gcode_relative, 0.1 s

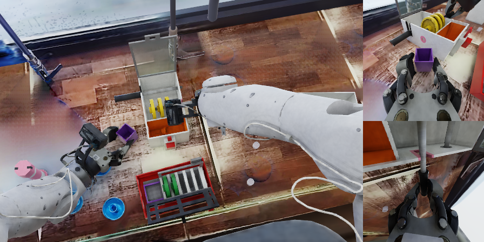R 573 -116 70, 46 -2 -89, 89 -2 46, 19. L 518 135 48, 60 -76 -25, -78 -63 1, 43. Camera 188 38 898, 37 -8 -92, -21 -98 0

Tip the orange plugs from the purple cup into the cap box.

T1 G91 G1 X-0.4 Y-0.4 Z-4.5 A0.0 B0.0 C0.0 S0.0
T2 G91 G1 X-0.1 Y0.1 Z-0.3 A0.1 B-0.5 C0.0 S56.1
